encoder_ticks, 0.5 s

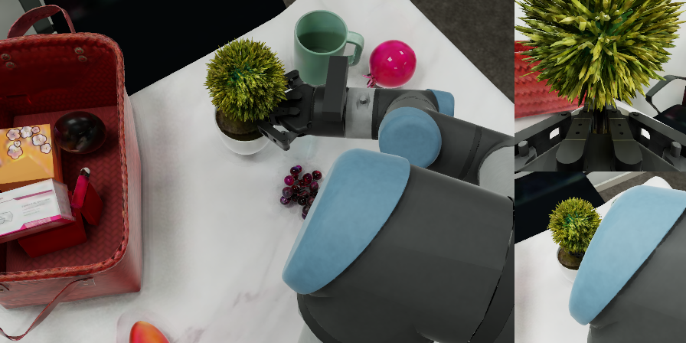R joints -238 -61 110 -93 -16 -137, 570 -217 121, 72 67 -19, 68 -73 -1, 9. Camera 174 64 1003, 31 -24 -92, -61 -79 0
-664,1358,3302,988,1869,492,9

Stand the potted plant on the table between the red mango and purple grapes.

-670,1292,3310,1055,1864,478,0
